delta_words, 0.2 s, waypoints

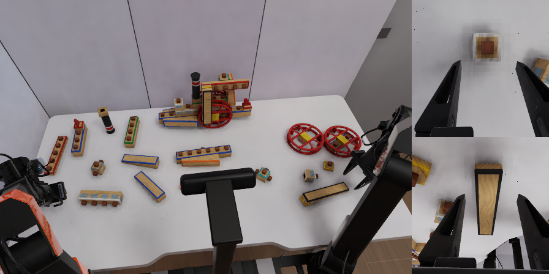R 451 773 444, -29 95 -10, 31 -1 -95, 51. L -454 774 394, -16 87 47, 95 0 31, 55. Camera 830, 0 78 62, 100 0 0

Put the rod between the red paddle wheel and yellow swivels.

R left 4 down 12 away 1 tipaway 1 ccw 1 tipright 1 open 1 L down 1 tipaway 0 close 1
